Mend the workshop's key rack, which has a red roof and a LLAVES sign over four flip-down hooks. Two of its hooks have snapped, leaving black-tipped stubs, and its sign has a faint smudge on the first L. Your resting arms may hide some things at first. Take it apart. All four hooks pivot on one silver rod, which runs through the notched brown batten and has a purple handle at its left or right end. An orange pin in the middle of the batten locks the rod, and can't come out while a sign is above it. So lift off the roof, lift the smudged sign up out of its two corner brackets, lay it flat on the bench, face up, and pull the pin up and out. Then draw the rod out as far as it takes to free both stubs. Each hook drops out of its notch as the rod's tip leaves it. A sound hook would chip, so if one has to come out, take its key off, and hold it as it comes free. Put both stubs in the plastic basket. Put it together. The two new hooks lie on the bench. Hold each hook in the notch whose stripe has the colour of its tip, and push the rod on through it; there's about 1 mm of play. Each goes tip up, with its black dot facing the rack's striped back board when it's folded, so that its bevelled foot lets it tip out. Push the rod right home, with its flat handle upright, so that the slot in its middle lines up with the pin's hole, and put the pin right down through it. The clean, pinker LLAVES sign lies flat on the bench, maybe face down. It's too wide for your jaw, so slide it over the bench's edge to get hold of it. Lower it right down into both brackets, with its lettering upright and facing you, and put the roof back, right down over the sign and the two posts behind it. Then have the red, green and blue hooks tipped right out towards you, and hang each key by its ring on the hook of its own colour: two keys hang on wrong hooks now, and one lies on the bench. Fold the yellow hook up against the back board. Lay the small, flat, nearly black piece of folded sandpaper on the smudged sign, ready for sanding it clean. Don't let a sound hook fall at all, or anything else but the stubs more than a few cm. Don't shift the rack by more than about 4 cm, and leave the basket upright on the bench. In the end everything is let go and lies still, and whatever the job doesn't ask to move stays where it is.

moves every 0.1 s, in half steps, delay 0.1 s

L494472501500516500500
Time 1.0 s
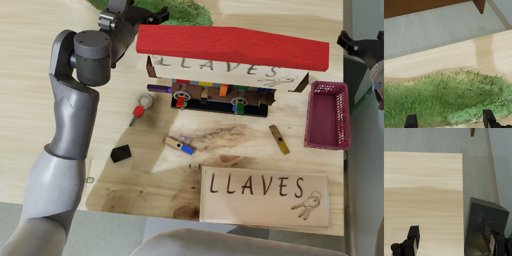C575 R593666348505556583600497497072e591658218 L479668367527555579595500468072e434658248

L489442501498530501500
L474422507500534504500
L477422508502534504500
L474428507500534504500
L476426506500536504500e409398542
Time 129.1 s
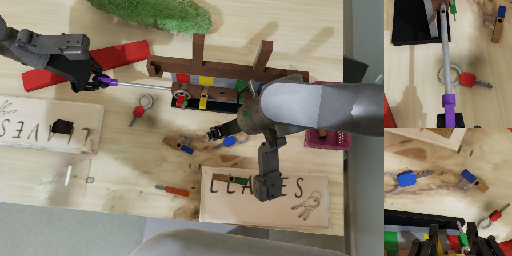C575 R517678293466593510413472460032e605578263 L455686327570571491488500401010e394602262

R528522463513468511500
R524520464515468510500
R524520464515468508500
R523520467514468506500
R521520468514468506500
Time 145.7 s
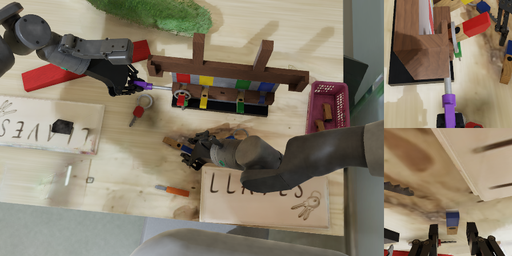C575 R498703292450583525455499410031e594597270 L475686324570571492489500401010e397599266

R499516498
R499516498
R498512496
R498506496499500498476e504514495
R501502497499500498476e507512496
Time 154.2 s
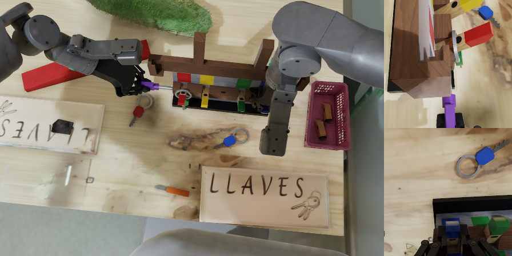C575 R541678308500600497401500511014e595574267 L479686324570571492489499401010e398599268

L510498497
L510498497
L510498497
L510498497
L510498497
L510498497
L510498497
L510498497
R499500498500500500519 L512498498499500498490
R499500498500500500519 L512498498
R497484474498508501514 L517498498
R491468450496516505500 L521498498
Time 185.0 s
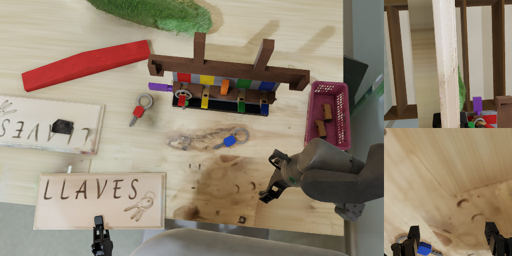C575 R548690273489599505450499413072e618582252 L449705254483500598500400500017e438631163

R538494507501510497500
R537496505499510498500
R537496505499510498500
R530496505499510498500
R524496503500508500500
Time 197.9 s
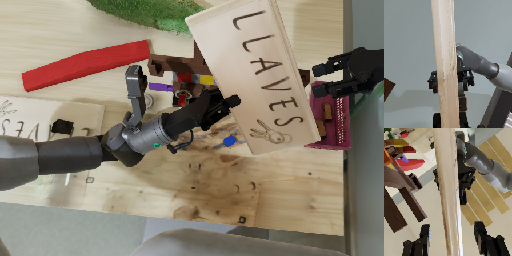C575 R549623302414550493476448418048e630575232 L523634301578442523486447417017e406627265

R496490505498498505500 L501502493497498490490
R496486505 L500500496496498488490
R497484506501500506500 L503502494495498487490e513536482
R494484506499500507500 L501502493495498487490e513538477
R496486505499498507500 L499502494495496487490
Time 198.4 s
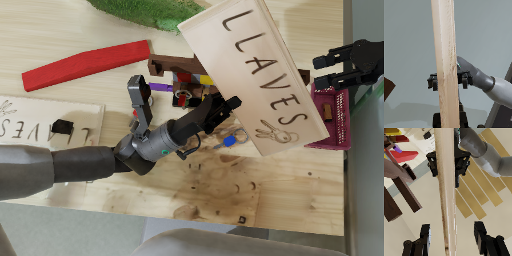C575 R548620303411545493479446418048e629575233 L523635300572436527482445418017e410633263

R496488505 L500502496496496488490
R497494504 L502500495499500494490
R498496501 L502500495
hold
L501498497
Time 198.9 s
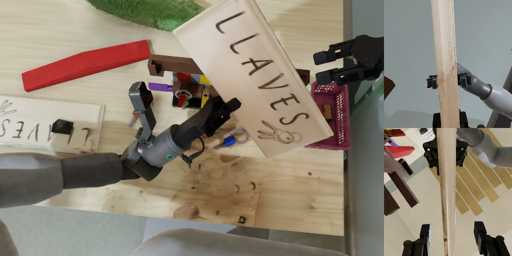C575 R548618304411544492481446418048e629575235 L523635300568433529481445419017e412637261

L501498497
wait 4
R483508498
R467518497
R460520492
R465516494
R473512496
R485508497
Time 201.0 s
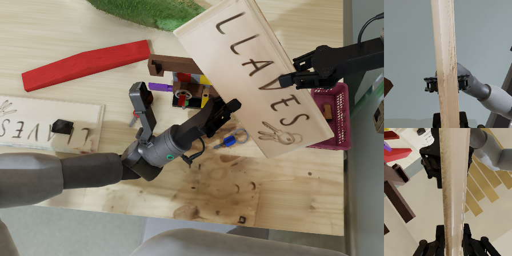C575 R535624303410543492481445418017e627576238 L523635299568433529480445419017e412637261

R499500498500500500484
R499500498500500500484
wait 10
L500500500500500500526
L500500500500500500526
L500500500500500500522
R503498505 L500502500500500500505
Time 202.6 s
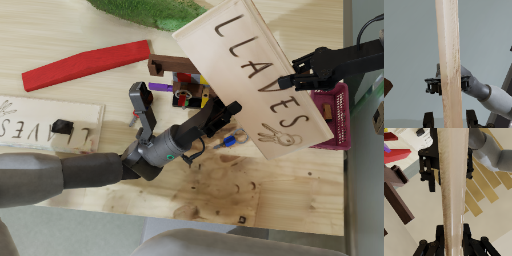C575 R535624302410543491481445418017e627576238 L523635299568433529480445419041e411637260

R502498504 L477520492501500502500
L457540484501500506500
L446556484500498509500e470506453
L462540489e480512459
L461536498503496519500
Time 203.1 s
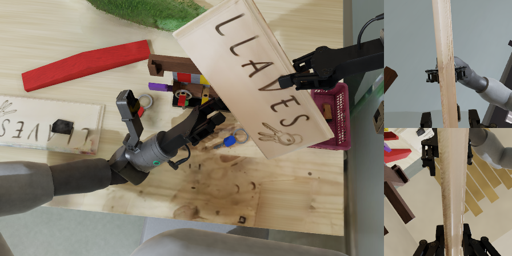C575 R535624303410543492481445418017e627576239 L515642297570435528482445418041e406635256

L451534501511498533500
R491500505507496487490 L439538505512498539500
R481502508513490473490 L441536504512498539500
R472498508515486469490 L441534504512498539500
R473496510515486469490 L439534505512498539500e456438469
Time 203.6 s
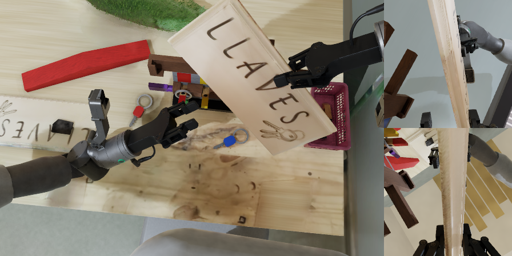C575 R532625304418557490478454414017e624572242 L502651297587457524500451413041e395623251

R476498511517486468490 L439536510510500540500e461440466
R474496511517486468490 L435536514510498540500
R476496511515488469490 L434534522510500540500
R476496511516488471490 L436532525509502538500
R484498509510492481490 L456520519506500524500
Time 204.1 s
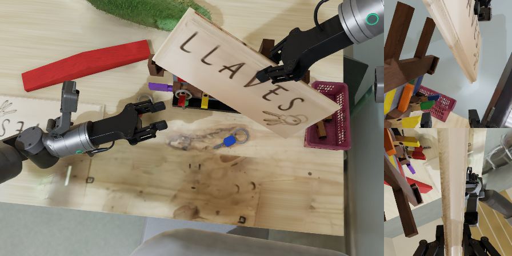C575 R527625306438578491478472407017e614562248 L487660301597488521515462409041e388610245

R486498508508492482490 L458520523503500523500
R487500509511490478490 L451530526503504530500
R485498506510490481490 L450522534504502525500
R488500507510492481490 L453520534503504523500
R487500509511492478490 L449526536501506527500
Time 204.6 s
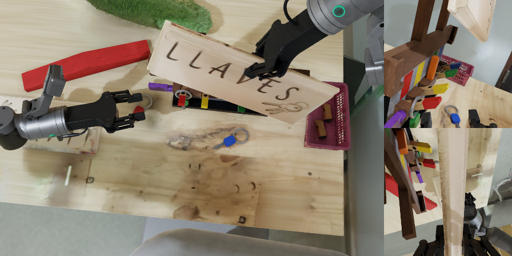C575 R523625307452588493481482403017e605555252 L477666306598508518519467408041e386604243

R484500509509492479490 L446522543503504526500
R487500509509492479490 L448520542503504526500
R488502511510492476490 L445524545502504529500
R487500509511492478490 L449522545503502526500
R489502517510492481490 L452522546503502526506
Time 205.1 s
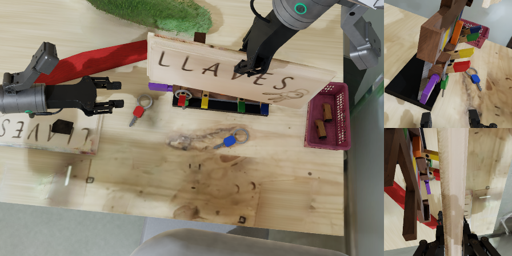C575 R519625309470595498486494401017e594550256 L463673317594531514523473407041e386603245

R494506526508494482490 L449524545503504528506
R495508530508496485490 L450520547504502525500
R500510534504498491490 L451522549505500527508
R505510538 L452524551505500527507
R507514539 L454520550504500525505
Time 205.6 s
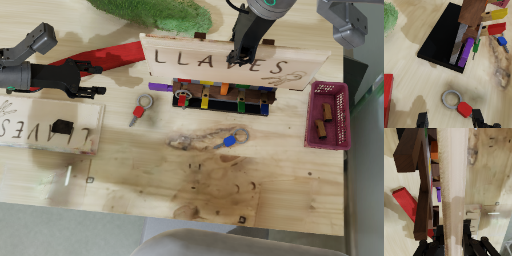C575 R518627316479598501490499401017e586548258 L451680328584553514527482405053e388605249

R505510522 L454522550505500527510
R505504509 L453522552507500526510
R504502503 L458518550508500523507
R504502503 L473512530503500514500
R504502503 L478510523502500512510
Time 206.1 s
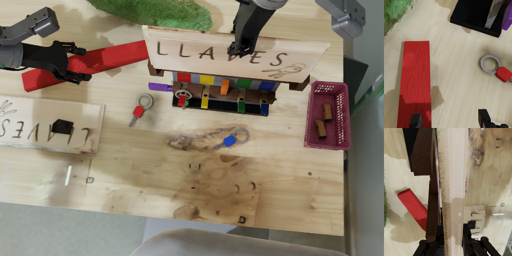C575 R518628318479598501489499401017e584549260 L441684339572567516529492405063e391606254

R504502503 L477514521503500514509
L478512523504498512506
L483510518503498510500
L484510513500500509500
L488508511499500507500
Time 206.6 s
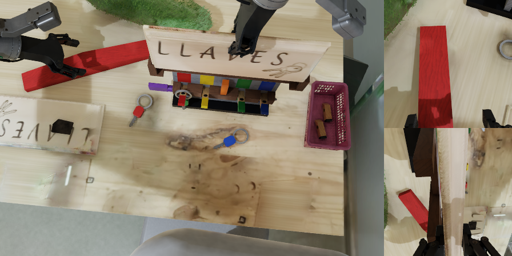C575 R518628319479598502489499401017e584549260 L437687344565574518530497405071e392607257

L487508509501500506500
L487508509501500506500
L487508509501500506500
L490506507
L493504504
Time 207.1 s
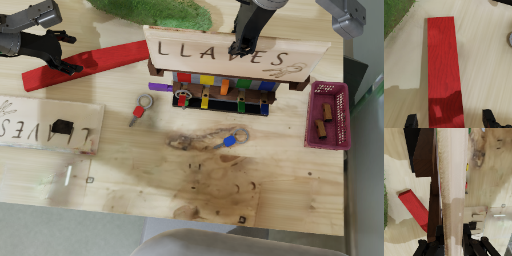C575 R519628319479598502489499401017e584549260 L434688346562576519530499405071e393607259

L496502500
hold
L497502499
L497502499
L499502498
L499502498
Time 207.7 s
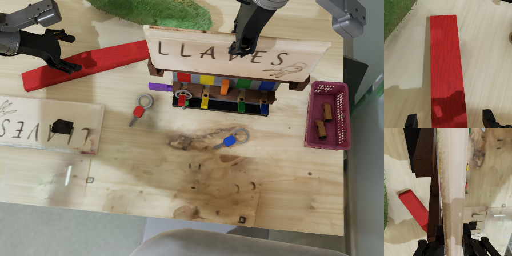C575 R519628319479598502489499401017e583549260 L434689347562576519530499405071e394608259

hold
R499498507500500496490
R500498513500500491490
R498506513501500493490
R498512505
R494514501
R487514500
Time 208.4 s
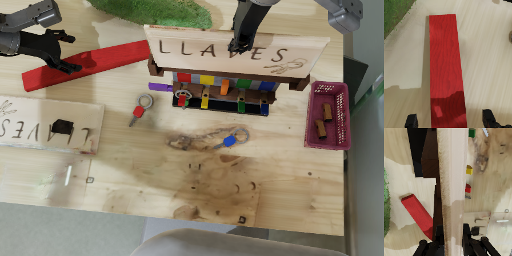C575 R518630321484599502489500401017e581550261 L434689347562576519530499405071e394608259

R491516500499500503490
R497516499499500507490
R504522498501500506490
R504526498
R501520497
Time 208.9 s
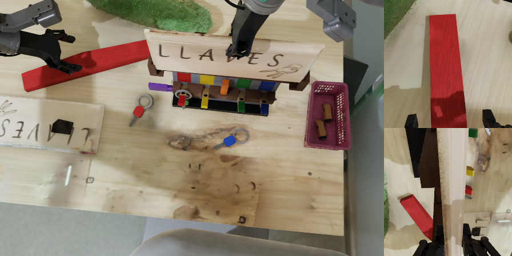C575 R518635321481598502489500401017e583552262 L434689347562576519530499405071e394608259

R499516498499500503490
R502514499
R502514499
R502514499
R501510497
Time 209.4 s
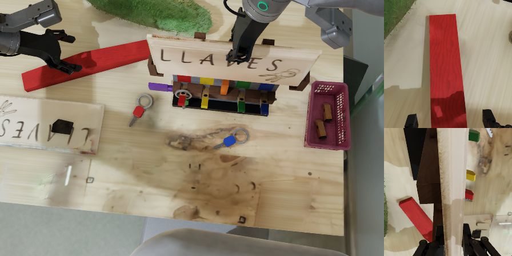C575 R519639321480598502490500401017e584554263 L434689347562576519530499405071e394608259

R501510497
R500514500
R500512500
R500506500
hold
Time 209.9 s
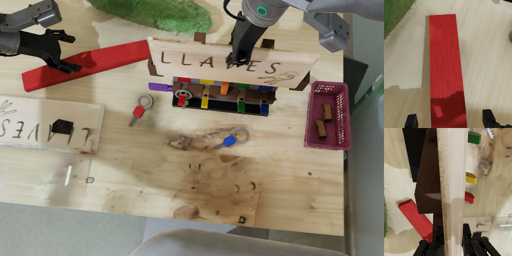C575 R519641321480598502489500401017e585555264 L434689347562576519530499405071e394608260

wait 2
R499502498501500502524 L505530502
R499502498501500502524 L512560505
R501502497498500501520 L512548501
R499498498498500501505 L510546502
L511558508
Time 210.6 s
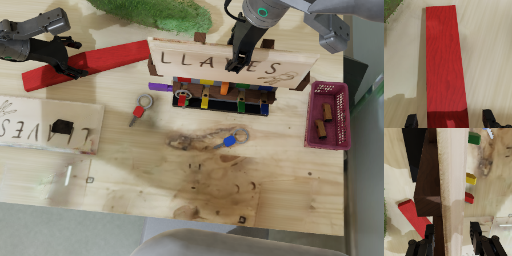C575 R519641321479598502489500401039e585555263 L435698348561577519530500405071e397611262

L512548501
R506470499 L504518500500500500463
R514442497 L499500503501498502463
R520424503 L501500502500500500474
R535446486503506501500 L502500499500500500489
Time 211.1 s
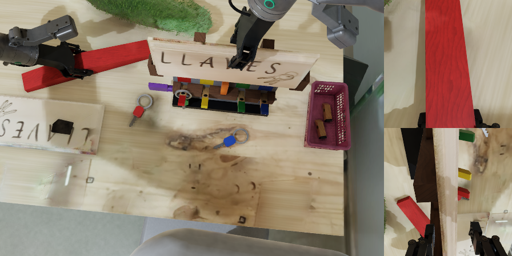C575 R521632319479598501490499401039e588552260 L437704348561577519530500405047e399614264

R550468466503512501500 L501500502500500500489
R551482455500514500500 L500500500500500500489
R549488456500512500500
R552496454501512502500
R557500454501514502500
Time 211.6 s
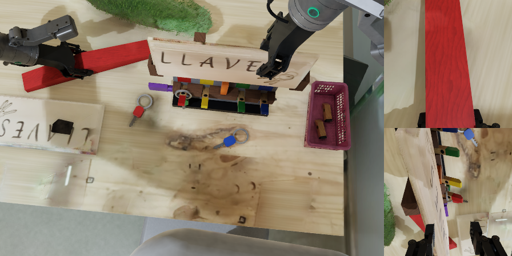C575 R533628310479598505478500402039e599548250 L437704348561577519530500405047e399614264

R559506457500514500500e551492448
R561512461500514500500e544490447
R564514463500514500500
R566518467500512500500
R565522470500512500500
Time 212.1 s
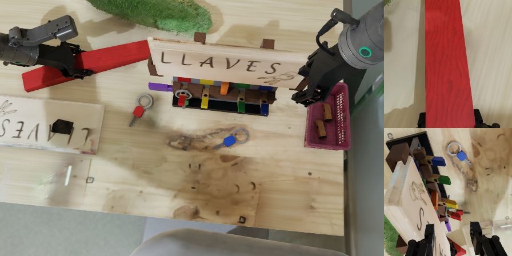C575 R548631300479597507467500406039e612548239 L437704348561577519530500405047e399614264

R559522475500512500500
R538514482498508501500
R531512486500506500500
R532512487500506500500
R530514488500506500500
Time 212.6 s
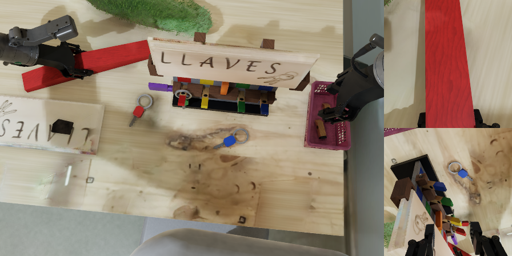C575 R559635296479597509460500408039e620552231 L437704348561577519530500405047e399614264

R525510491
R521508493500504500500
R517506493
R515506494
R515506494500504500500
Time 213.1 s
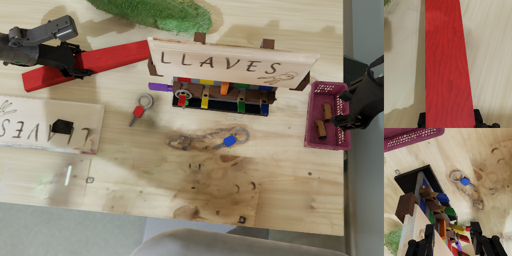C575 R564638294479597509458500409039e623554227 L437704348561577519530500405047e399614264

R515506494
R512504493
R507502496
hold
hold
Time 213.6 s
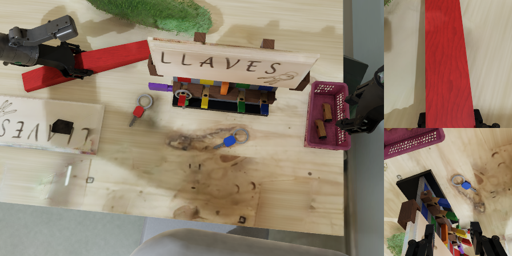C575 R566638293479597510456500410039e625555225 L437704348561577519530500405047e398613263

hold
L500470500
L500440500
L532412505502504499490
L564404504502506499490
L583400503502510499490
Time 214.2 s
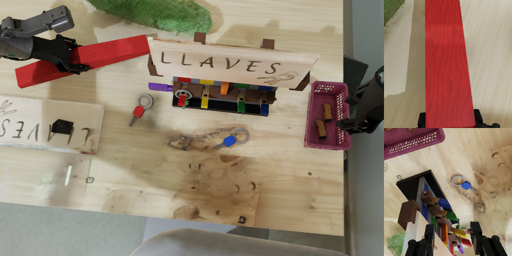C575 R566638293479597510456500410040e625555225 L441691347561578517529498404047e396609262

L578402501502510499490
L576400502501510497490
L576402502502508499490
L577402504502508499490
L580400500500510500490
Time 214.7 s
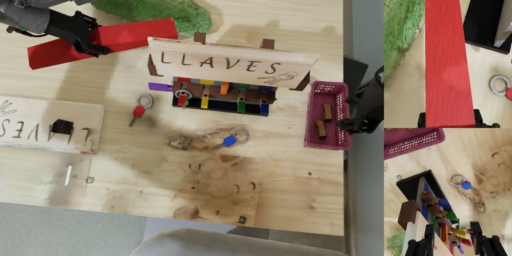C575 R566638293479597510456500410040e625555225 L459668346562578512523496403047e396603263

L578400501502510499490
L578400501502510499490
L579404499502510499490
L580402498504510498490
L584410487506512499490
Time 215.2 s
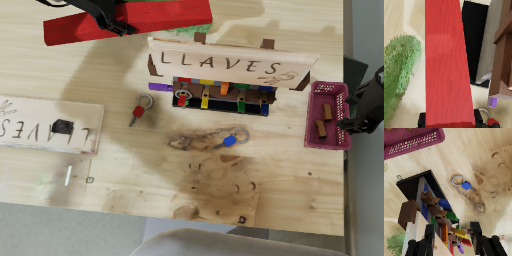C575 R566638293479597510456500410040e625555225 L477646345562578506516495401047e400598269

L589418480509514500490
L582438472511514499490
L572454468512512498490
L566462467511512499490
L542474477509508500490
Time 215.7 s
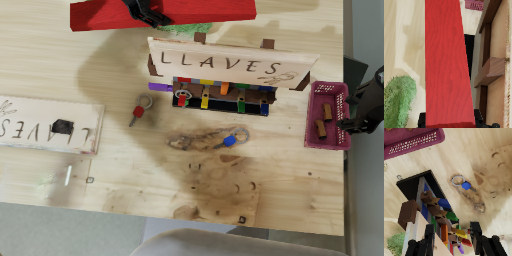C575 R566638293479597510456500410040e625555225 L495633339563578506507503400047e404595274

L544478476511508499490e504484503
L552478470511510499490e505486504
L564474459513514500490
L542482473509508500490
L544482472511508499490
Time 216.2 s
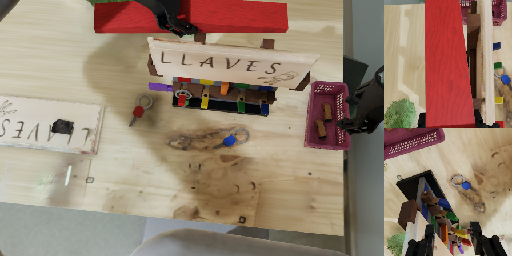C575 R566638293479597510456500410040e625555225 L506629332564577508499511401047e406593276

L550480471512508498490
L558478460512512498490
L543484470509510500490
L533492473509508500490
L526496477511504499490
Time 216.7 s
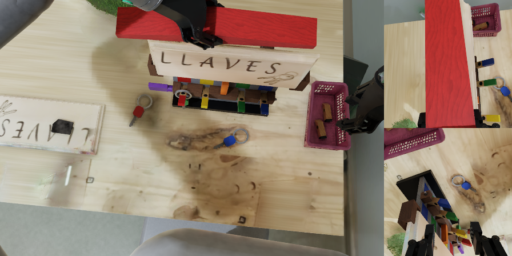C575 R566638293479597510456500410040e625555225 L516625326565576511494520402047e408593278

L523500476508504498490
L519500481506504499490
L515500485504504500490
L515498485504504500490
L516498487504504500490
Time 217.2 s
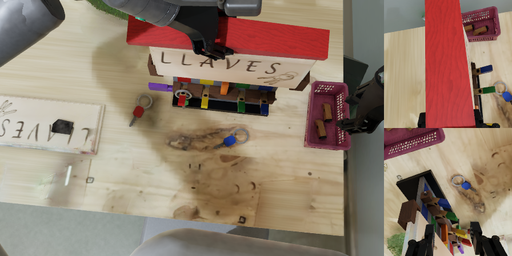C575 R566638293479597510456500410040e625555225 L520626322565575513491524403047e408594278

L516498487505504497490
L514500488505502497490
L509500491
L504498495
L502496499
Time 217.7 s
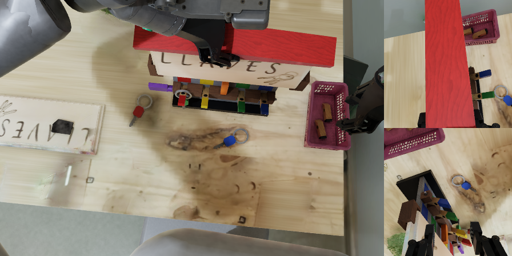C575 R566638293479597510456500410040e625555225 L522627320566574514490527404047e408595278

L502496499
L502496499
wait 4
L496506502500502496490
L492514502499502489490
L490520503498500492490
L496522500
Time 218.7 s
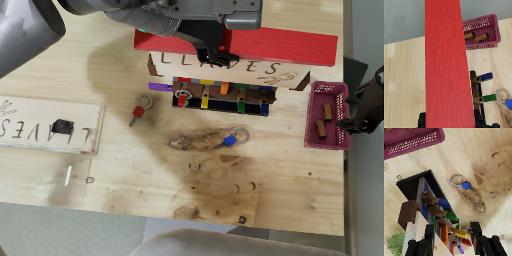C575 R566638293479597510456500410040e625555225 L521628320570570513491527404047e407597277

L506514499
L512512498
L511514499501500506490
L505518502500500513490
L502510508500500509490
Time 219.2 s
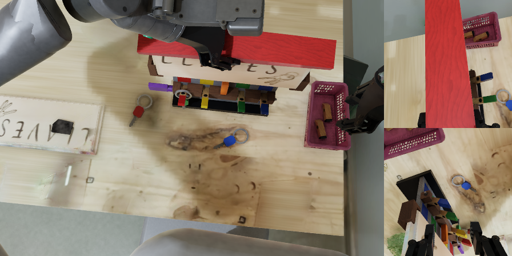C575 R566638293479597510456500410040e625555225 L523631320567573514490527404047e407598277

L499502514
L498500513
L498506510483500502490
L501510506468500504490
L500510509462500505490
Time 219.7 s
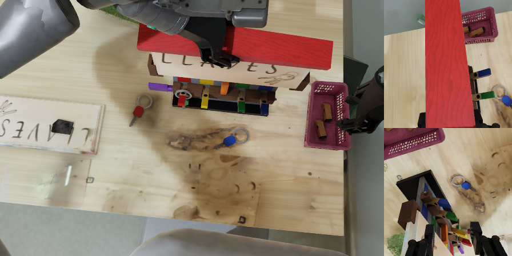C575 R566638293479597510456500410040e625555225 L523632322565575505489517402047e411596280

L501514506462500505490
L500508504477500503490
L499504503494498501490
hold
hold
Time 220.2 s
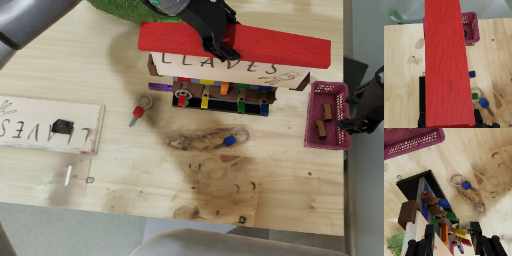C575 R566638293479597510456500410040e625555225 L523633323564577493489500401047e416595284

hold
hold
L500502500498500501520
L500502500498500501520
L500502500500500500516
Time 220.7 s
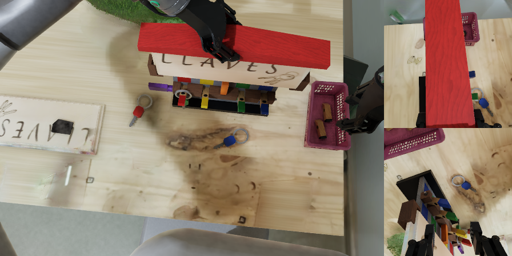C575 R566638293479597510456500410040e625555225 L523633323564577493490500401062e416595283

hold
hold
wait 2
L476462502
L450422504
L465432482497498499500
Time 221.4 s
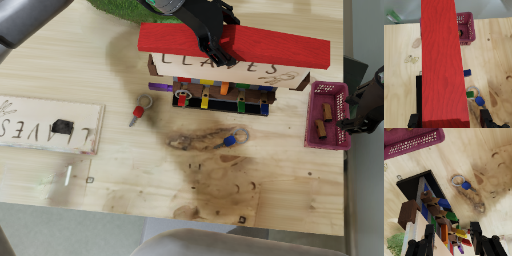C575 R566638293479597510456500410040e625555225 L518627322564577491489498401066e414593282

L493470449492496498500
L508494426487498498500
L502498453493498499500e483492486
L505508454494496501500e483494486
L506518443492494502500
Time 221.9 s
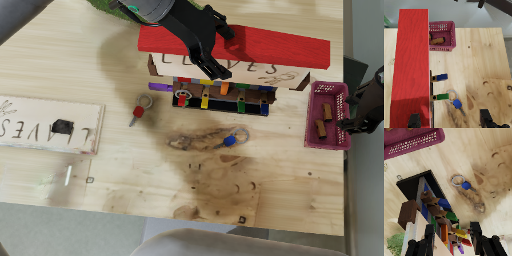C575 R566638293479597510456500410040e625555225 L518623310565575488493491401066e409592279

L507524428489494501500
L508542448493490504495
L507562467498488508495
L507572471498488510500e496512497
L505544479498494505500e496490497
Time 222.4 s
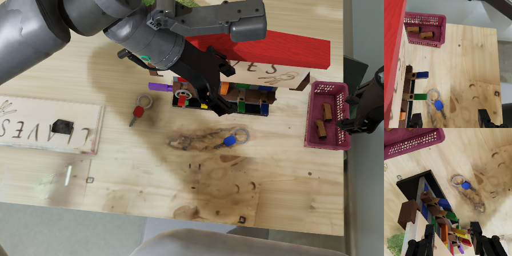C575 R566638293479597510456500410040e625555225 L521635298563577490503485401062e407597277

L502546492502494508495
L505560502505490509495
L507576492501490511500
L505550493499494507500e506494506
L507550492501494506495e508488507
